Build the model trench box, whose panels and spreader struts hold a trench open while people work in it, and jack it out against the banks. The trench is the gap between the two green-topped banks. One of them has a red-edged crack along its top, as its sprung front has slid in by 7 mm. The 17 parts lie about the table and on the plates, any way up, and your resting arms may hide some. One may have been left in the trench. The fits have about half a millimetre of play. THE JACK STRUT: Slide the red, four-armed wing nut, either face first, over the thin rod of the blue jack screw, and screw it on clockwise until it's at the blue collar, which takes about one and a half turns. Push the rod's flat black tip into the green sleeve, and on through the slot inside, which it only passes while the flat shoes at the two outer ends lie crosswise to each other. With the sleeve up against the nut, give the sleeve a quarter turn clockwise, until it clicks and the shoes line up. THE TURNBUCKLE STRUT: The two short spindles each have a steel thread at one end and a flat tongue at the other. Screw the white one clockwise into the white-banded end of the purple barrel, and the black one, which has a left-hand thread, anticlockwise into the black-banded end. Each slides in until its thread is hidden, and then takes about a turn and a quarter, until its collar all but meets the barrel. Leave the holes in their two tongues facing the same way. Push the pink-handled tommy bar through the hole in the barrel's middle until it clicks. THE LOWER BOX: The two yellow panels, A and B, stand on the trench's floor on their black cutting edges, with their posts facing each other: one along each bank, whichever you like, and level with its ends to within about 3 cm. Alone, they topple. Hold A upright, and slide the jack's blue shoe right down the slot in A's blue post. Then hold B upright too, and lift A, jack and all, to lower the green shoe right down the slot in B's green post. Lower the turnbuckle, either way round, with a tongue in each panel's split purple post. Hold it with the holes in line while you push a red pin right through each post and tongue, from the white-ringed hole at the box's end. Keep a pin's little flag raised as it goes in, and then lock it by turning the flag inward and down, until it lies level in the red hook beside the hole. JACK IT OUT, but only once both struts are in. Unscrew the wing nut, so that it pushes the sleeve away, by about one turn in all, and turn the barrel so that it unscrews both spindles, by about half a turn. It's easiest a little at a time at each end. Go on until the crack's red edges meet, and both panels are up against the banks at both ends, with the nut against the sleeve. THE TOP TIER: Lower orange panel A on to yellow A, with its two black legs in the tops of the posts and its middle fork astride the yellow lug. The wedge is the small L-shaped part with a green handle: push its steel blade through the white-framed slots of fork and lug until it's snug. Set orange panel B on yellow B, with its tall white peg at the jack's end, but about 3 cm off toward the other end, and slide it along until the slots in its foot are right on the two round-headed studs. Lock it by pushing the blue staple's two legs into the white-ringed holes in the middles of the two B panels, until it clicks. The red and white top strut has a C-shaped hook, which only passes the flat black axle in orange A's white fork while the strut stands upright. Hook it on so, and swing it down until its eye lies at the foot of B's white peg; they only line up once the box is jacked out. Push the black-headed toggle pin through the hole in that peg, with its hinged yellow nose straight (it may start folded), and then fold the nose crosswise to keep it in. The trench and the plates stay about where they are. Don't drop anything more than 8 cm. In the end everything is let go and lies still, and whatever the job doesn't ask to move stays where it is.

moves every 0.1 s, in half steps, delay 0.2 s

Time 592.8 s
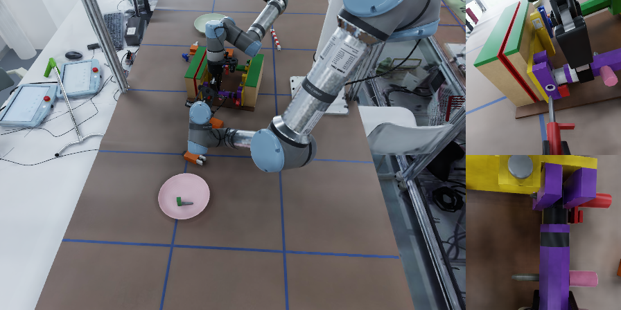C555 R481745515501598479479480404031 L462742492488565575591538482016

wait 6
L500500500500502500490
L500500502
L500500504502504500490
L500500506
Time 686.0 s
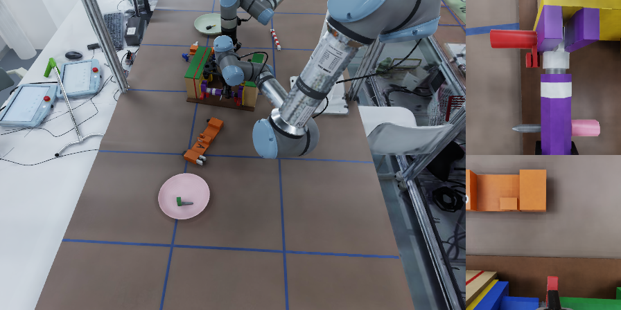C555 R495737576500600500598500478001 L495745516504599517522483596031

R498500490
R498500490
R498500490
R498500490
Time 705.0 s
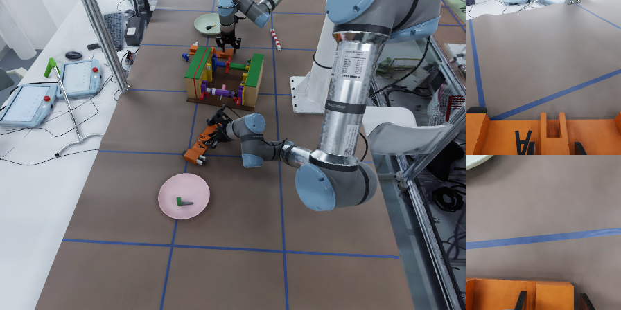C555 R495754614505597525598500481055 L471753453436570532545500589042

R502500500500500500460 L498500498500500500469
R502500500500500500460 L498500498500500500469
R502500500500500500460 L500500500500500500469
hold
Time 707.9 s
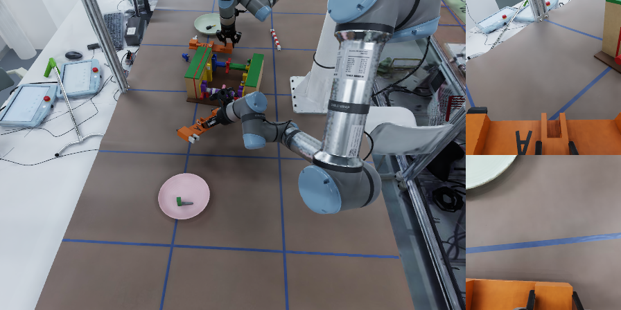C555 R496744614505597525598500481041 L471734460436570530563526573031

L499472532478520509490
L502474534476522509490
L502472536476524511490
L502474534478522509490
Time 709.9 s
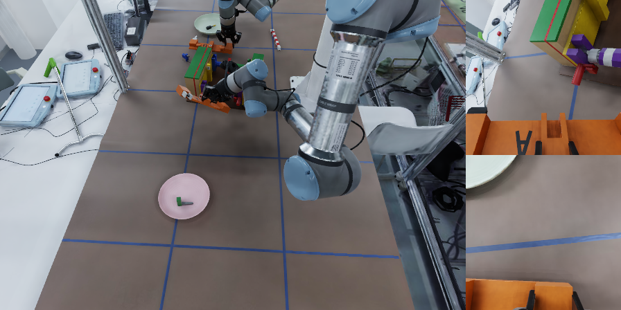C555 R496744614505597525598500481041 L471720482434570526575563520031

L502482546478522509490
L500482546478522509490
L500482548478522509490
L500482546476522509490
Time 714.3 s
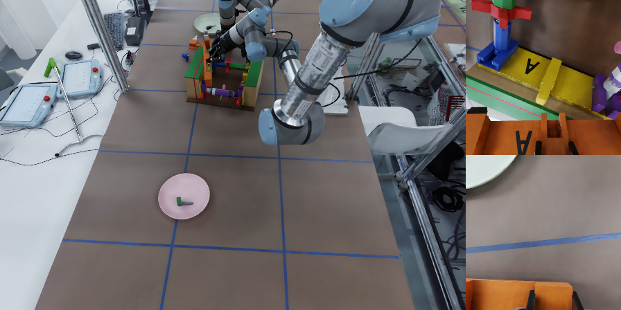C555 R496744614505597525598500481041 L471709539431570518505529404031

L499504520482516505490
L499502516484512503490
L501502516486512503490
L501502514486512503490
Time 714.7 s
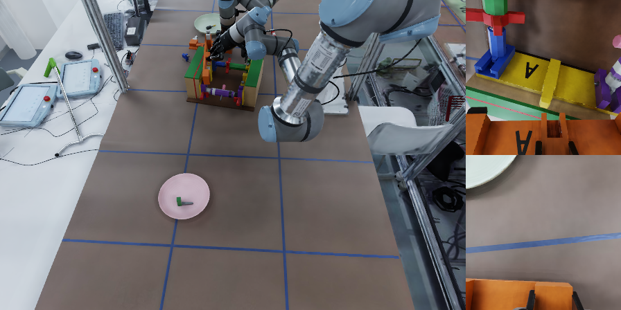C555 R496744614505597525598500481041 L471709542431570518498522403031

L501504514486512503490
L501504512488512503490
L500504510488510503490
L498504510490510502490
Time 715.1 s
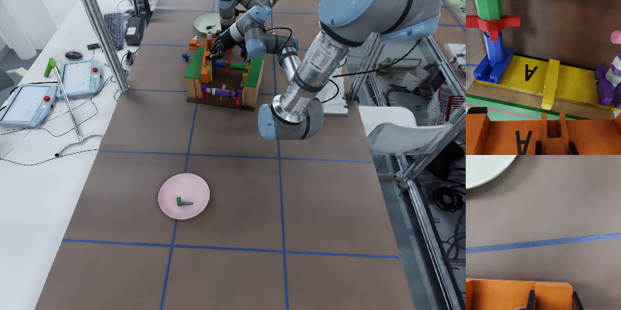C555 R496744614505597525598500481041 L471709544431571517492516402031

L498502510490508502490
L498502508490508502490
L500502508490508502490
L500502506492506502490
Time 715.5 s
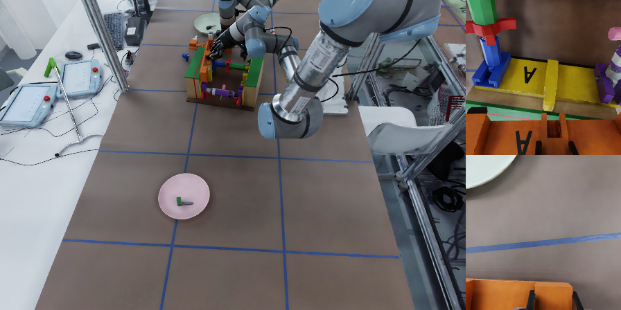C555 R496744614505597525598500481041 L471710545431571517488512401031

L500502506492506502490
L500502506492506502490
L500504508492508500490
L500504508490508500490
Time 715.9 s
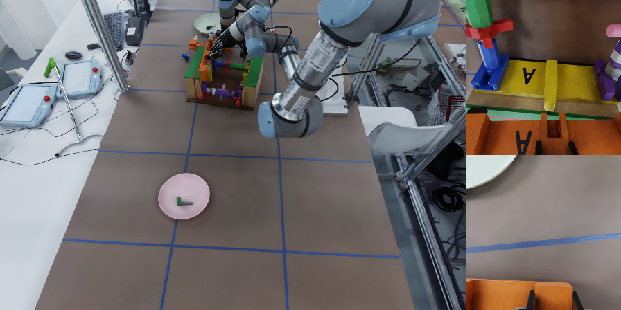C555 R496744614505597525598500481041 L471710546431571516485508401031

L500504508490508500490
L500504508490510502490
L500504506492508502490
L500502504494506502490
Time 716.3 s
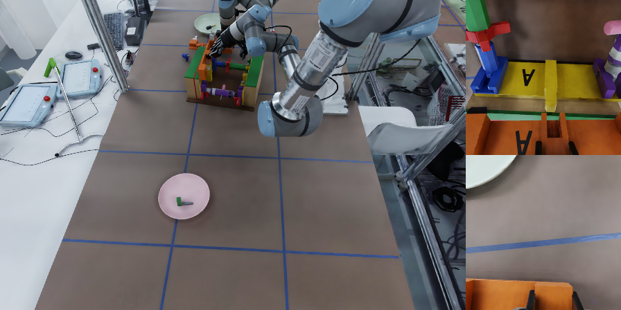C555 R496744614505597525598500481041 L471710547431571516482504402031

hold
hold
hold
hold
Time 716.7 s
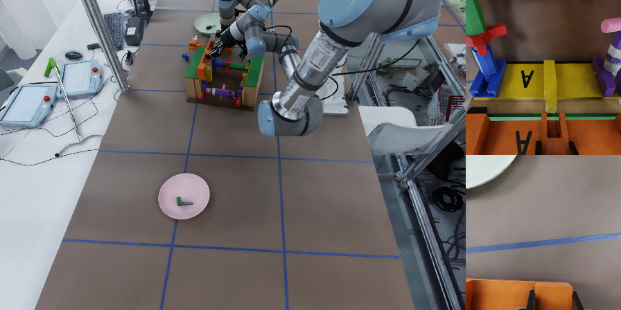C555 R496744614505597525598500481041 L471710547431571516479501402031

hold
L498504502
L496508502500500498490
L496510502
L498512500
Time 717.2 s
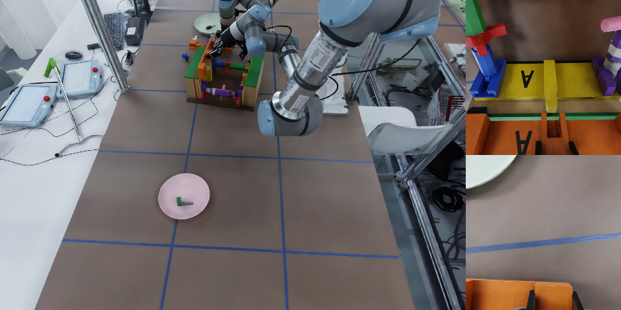C555 R496744614505597525598500481041 L471710547431570516478501402031

L498510500
L496510498
L496510498
L496510498
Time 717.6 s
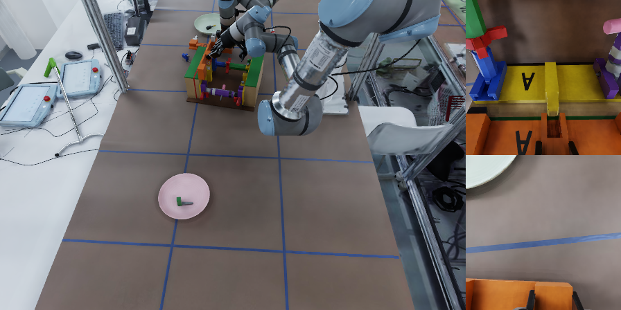C555 R496744614505597525598500481041 L471712548431571516478501402031

L498510498
L498512498
L498512498
L498512498
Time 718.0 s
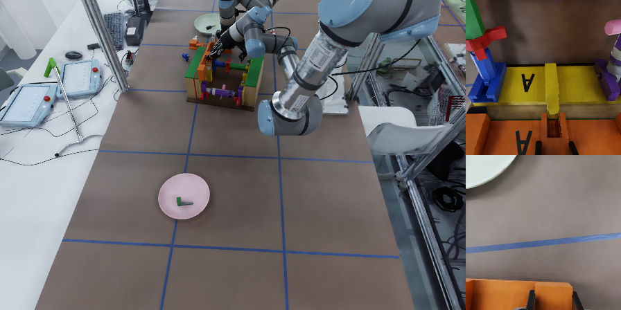C555 R496744614505597525598500481041 L471713548431571516478501402031

L498516498
L500518498
L500520498
L500520498
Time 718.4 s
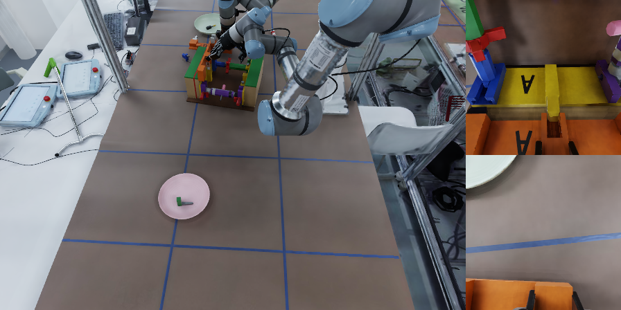C555 R496744614505597525598500481041 L471714548431571516478501402031

L502520498
L502520498
L502518498
L502516498
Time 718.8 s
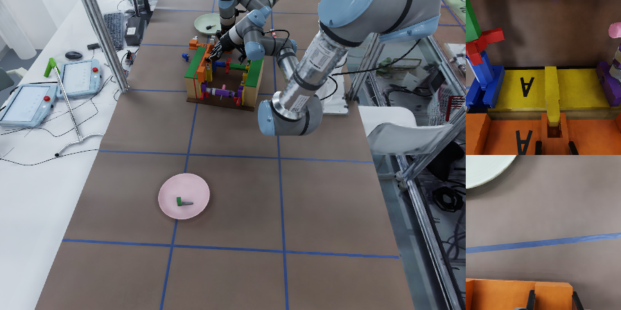C555 R496744614505597525598500481041 L470716548431571516478501402031

L502516498
L502514498
L502512498
L502512498
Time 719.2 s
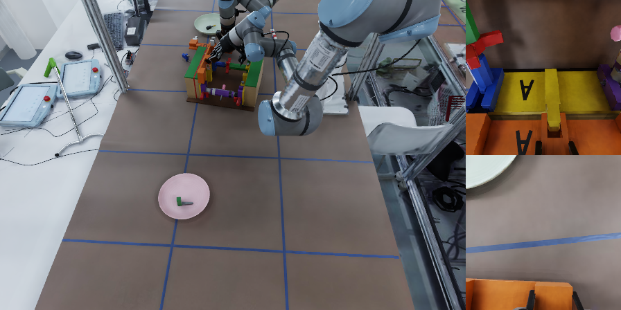C555 R496744614505597525598500481041 L470717548431571516478501402031

L502512498
L502512498
L502514498
L502514498
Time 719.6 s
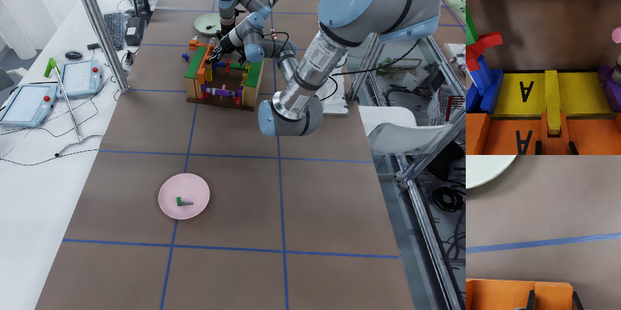C555 R496744614505597525598500481041 L470718548431571516478501402031

L500500500
L500500500
hold
hold
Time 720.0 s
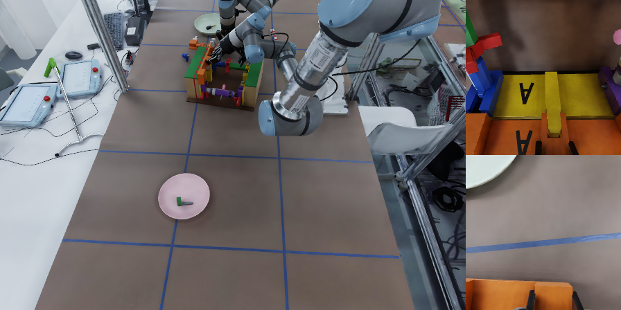C555 R496744614505597525598500481041 L470719548431571516478501402031

L500500500
L500502500
L500504500
L500506500
L500508500
L500510500
L500500500
hold
L502498498
L502498498
L502498498
L502498498500500500519
L502498498500500500519
L502500498500500500519
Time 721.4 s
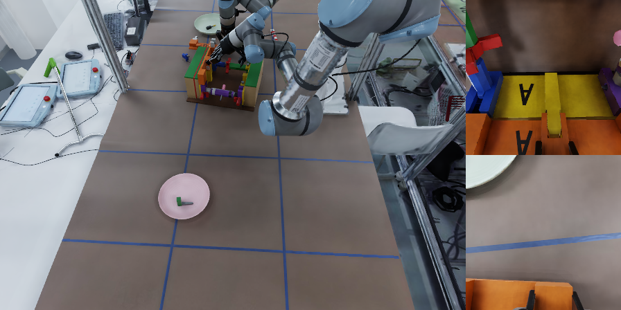C555 R496744614505597525598500481041 L471719548431571516478501402031

L502500498500500500519
L502502498500500500519
L500504496500500500506
L500504496
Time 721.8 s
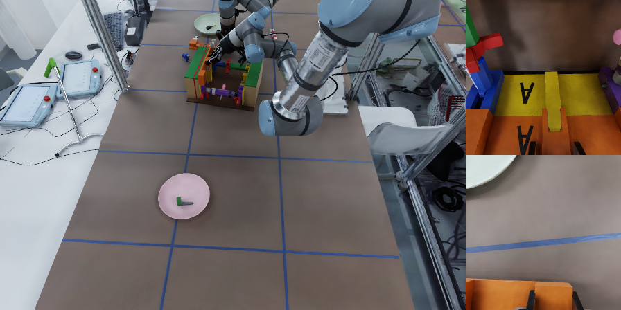C555 R496744614505597525598500481041 L471719548431571516478501402047

hold
hold
hold
hold
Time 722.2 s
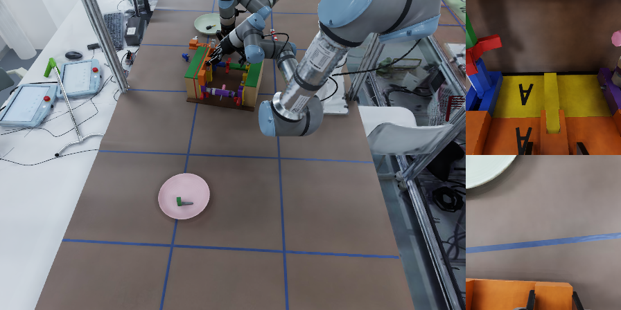C555 R496744614505597525598500481041 L471719548431571516478501402050

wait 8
R500488498492496502490 L512488497
R500476496484490507490 L522476495
R500470494482486509490 L532468495
R500468494480486509490 L536466490
R500470494482486509490 L536466490
R500472494482488507490 L536466490
R500474494484488507490 L536468490
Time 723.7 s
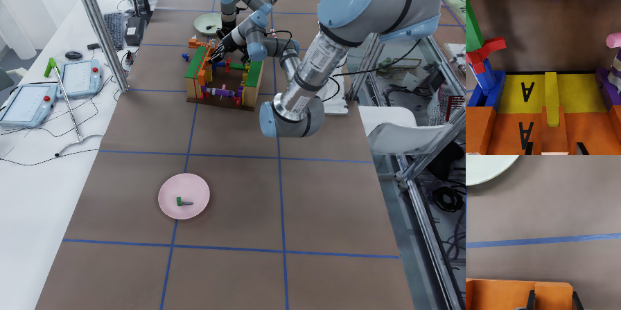C555 R496742614502598520599501485041 L473716547431571516478501402050

R500474494484488507490 L536468490
R500478494486490507490 L530472491
R500472492482486509490 L522480493
R500466490479484513490 L514488495
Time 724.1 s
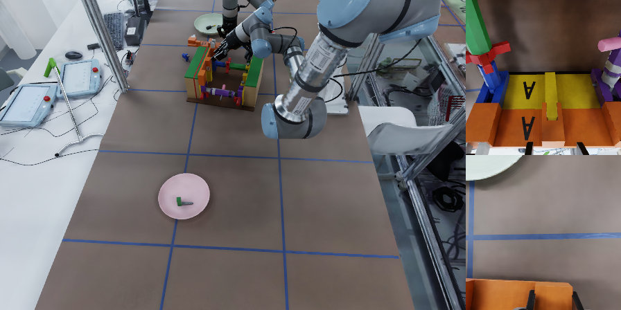C555 R496738613497599513599504490041 L478711546431571516478501402050

R499460488475480515490 L508494496
R499456488471478517490 L504498498
R499452486469476519490
R499454486471476519490
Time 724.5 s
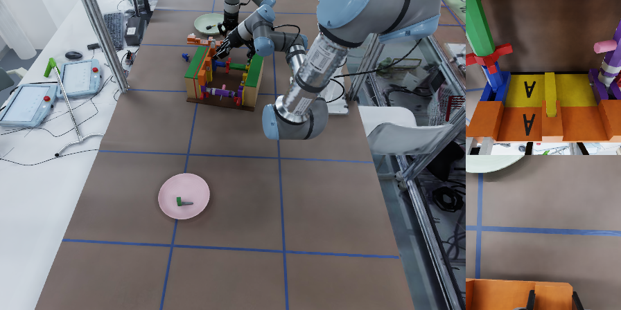C555 R495735612492600504600508496041 L480709546431571516478501402050

R501454484469476521490
R501452484469474523490
R501458486471476521490
R501460486473476521490 L508496494504498496490
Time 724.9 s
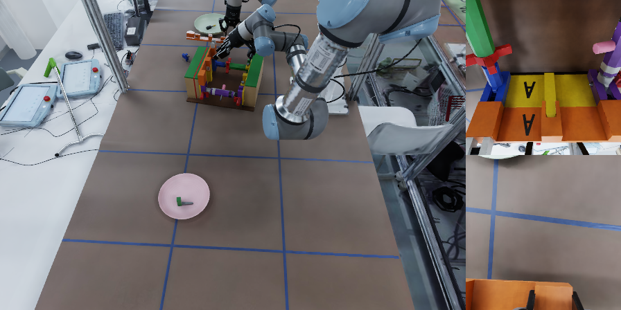C555 R495730611485599492599515503041 L480709545431571516478501402050

R501462486473476521490 L515492487510496492490
R501462484473478523490 L523486481513494487490
R501466486475480523490 L527480479517492483490
R501470488477482521490 L529476477519492481495
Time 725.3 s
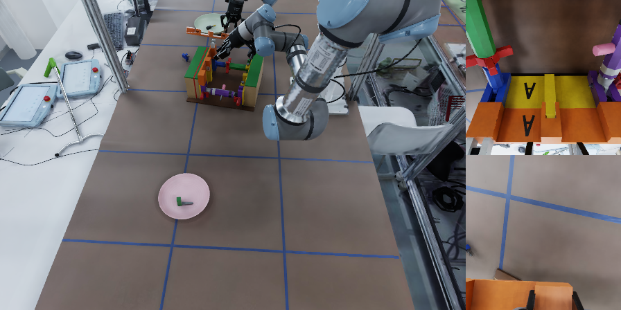C555 R495725609477595477596526512041 L481709545432572517479503402048

R500472490477482521490 L531474475521490479500
R500474490479482519490 L531474477521490479500
R499470488475480525490 L539470474527488473500
R501466486471476531490 L547466474530484467500
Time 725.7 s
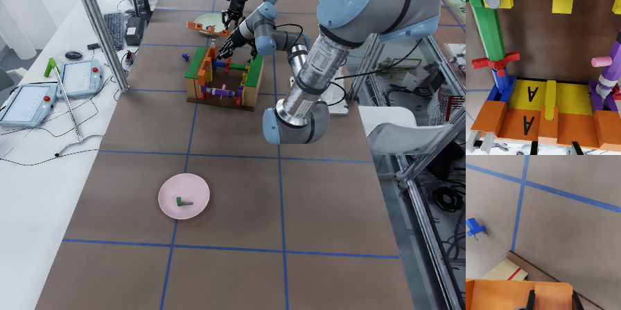C555 R495721607471589465592536516041 L485707542437575520483512402040

R501464484468474536490 L551462478534482460500
R503462482466472540490 L555460481536480456500
R503464482464472542490 L555460487536478454500
R503464482464474544490 L554462494536476452500
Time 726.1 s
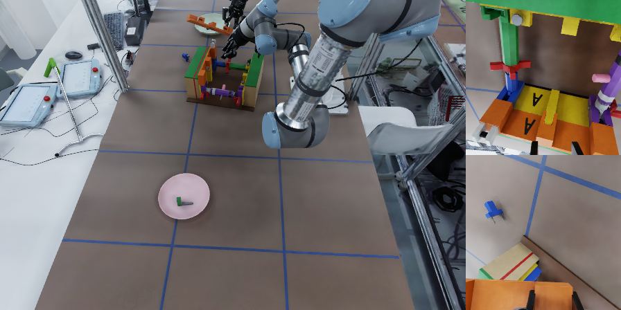C555 R495717606465581453585549520041 L490703540446580526491525404040

R503466484466476546490 L552466502532476452500
R503468486466478546490 L548468508530476453500
R504474490474482537490 L537474510524482461500
R504480494477484533490 L535476514522482461500
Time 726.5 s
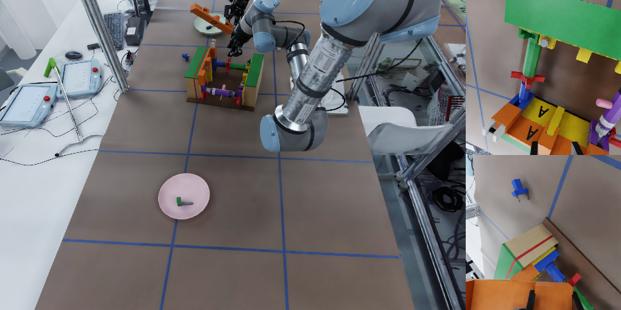C555 R495713603458565437572566520041 L497699539460585534506539408040

R502482494479486529490 L533476521522482461500
R502486494483490523490 L527480521519484467500
R502490494506474544490 L525480527516484465500
R502494496527460563490 L525482531516482463500
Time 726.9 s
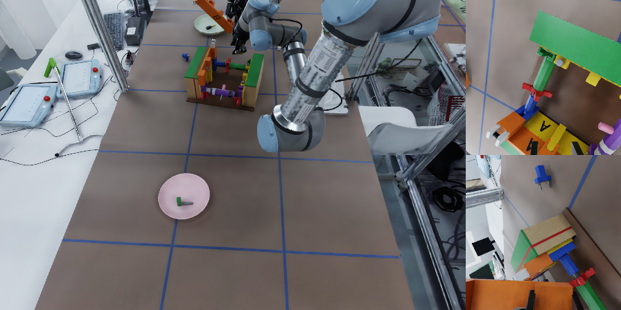C555 R495710603454553429561577517041 L501697540470587538519545413040

R502498496537456570490 L521484529514484465500
R502500496548450582490 L522486533514484463500
R500500498552446588490 L520486537512482463500
R500500498554446588490 L520488539512484465500
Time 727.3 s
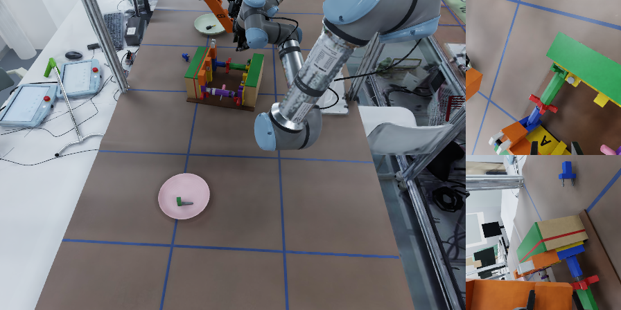C555 R495709602453547425539587530041 L505695543482588543534547419040

R500500498554446588490 L518488541510484463500
R500500498556446588490 L516490543510484463500
R500498498556446590490 L516490545510484463500
R500498496543458570490 L512492537507486472500
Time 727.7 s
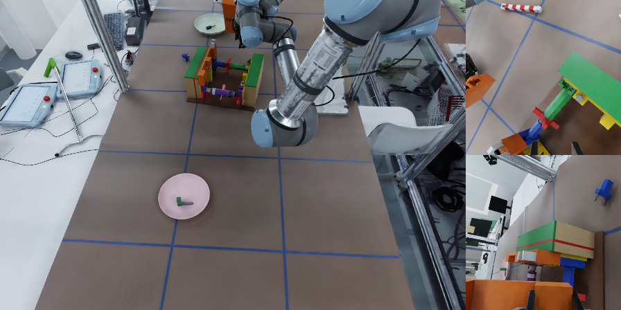C555 R495709602453546425498585553041 L508694548492588547546545424040

R500498498541458568490 L510494538507488472500
R502500498541458566490 L510494540507488472500
R502500498545456570490 L510494544507488470500
R502498496541460564490 L508494540505488474500
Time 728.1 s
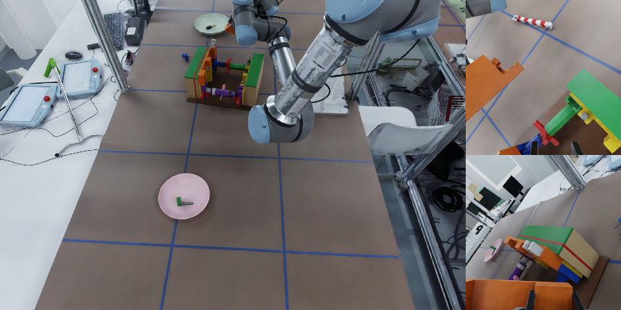C555 R495709602452546425461565565041 L510694552501587550557540428040

R502498496541460566490 L508496542505488472500
R502500498541460566490 L506496544503488472500
R502500498543458568490 L506496548503488472500
R502500498543458566490 L506496546503488472500
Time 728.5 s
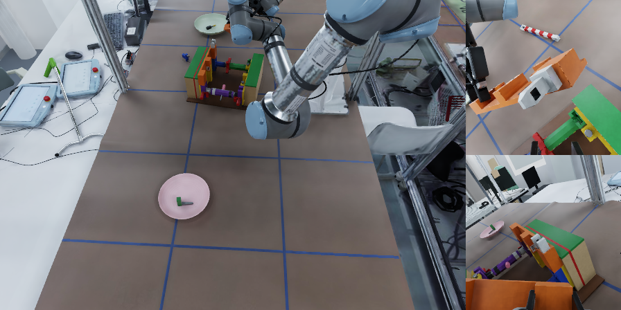C555 R495709602452546425435539565041 L511694557509585552565535432040

R502500498532468551490 L506498548503488472500
R502500498522478533490 L504498548503490472500
R502500498511488520490 L504498550503490472500
R504500498506494510490 L502498548501490472500
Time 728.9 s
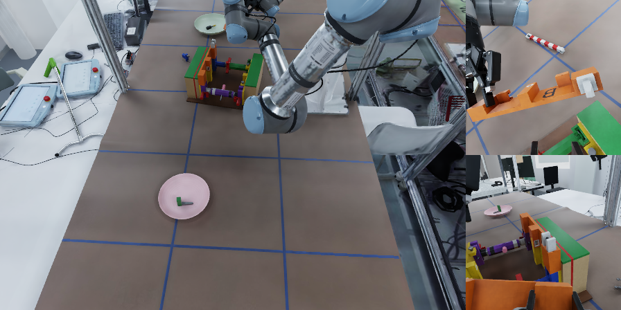C555 R495709602452546425418509557041 L512694563516583553572527436040

L502498540501492478500
L502498538501492478500
L502498536501492480500
L500500534499494482500
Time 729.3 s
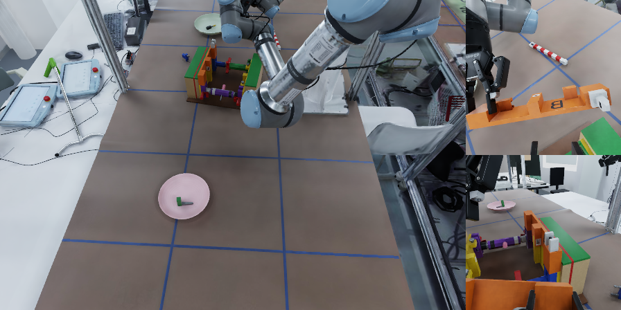C555 R495709602452546425416501554041 L513694568523581554577519439040

L500498534499494484500
L499498530499494484500
L499498528499494486500
L499498526499496486500
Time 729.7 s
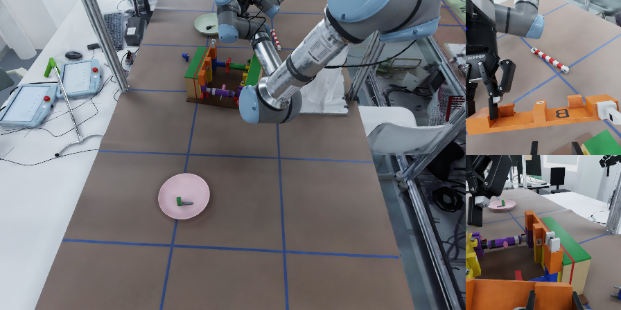C555 R496709602452546425416501554041 L513695572528579555580512441040

L499498524499496488500
L499498520502496490500
L497498518502498492500
L497496516502498492500
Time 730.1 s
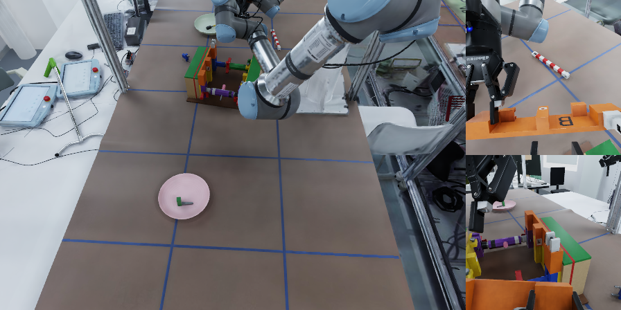C555 R496709602452546425416501554041 L514695575531577555582508443040

L497496516500498494500
L497496514500498494500
L497496514500498494500
L497496512
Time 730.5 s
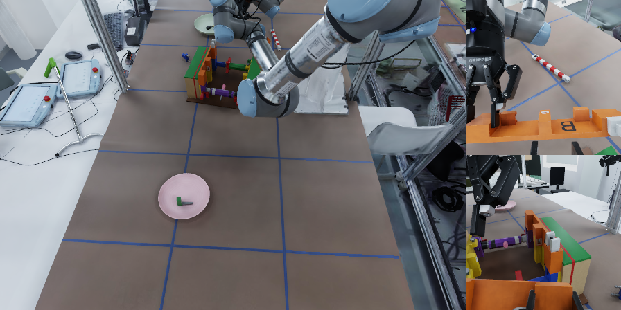C555 R496709602453546425416501554041 L514696577534576555582505444040

L497496512500498496500
L498496510
L498496510500498496500
L498496510
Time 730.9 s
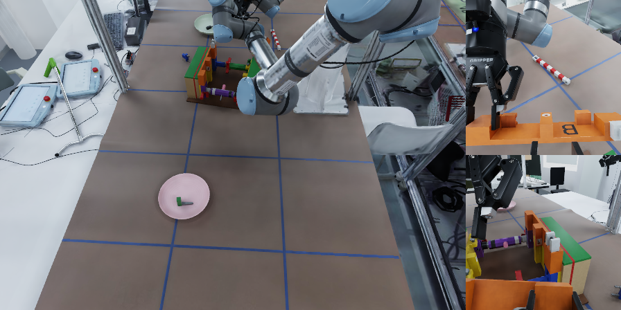C555 R496709602453546425416501554041 L514696578535575555583502444040

L498496510500498494500
L498496510
L498496510
L498496510500498496500
